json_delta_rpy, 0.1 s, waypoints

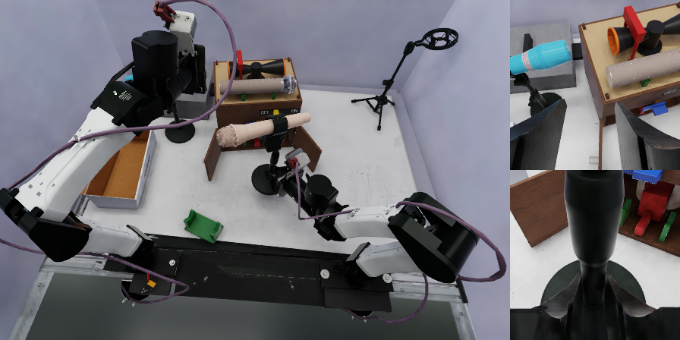R 258 -47 143, 75 66 -7, 66 -75 -5, 17. L 361 160 404, 96 -11 -25, -12 -99 0, 42. Camera -188 -13 849, 53 2 -85, 7 -100 2

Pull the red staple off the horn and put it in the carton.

{"right": {"position": {"x": -10.9, "y": -36.4, "z": 22.1}, "rotation": {"roll": 0.3, "pitch": -4.4, "yaw": 7.8}, "grip": 0.00}, "left": {"position": {"x": 0.0, "y": -0.2, "z": -0.3}, "rotation": {"roll": -0.1, "pitch": 0.3, "yaw": -0.3}}}
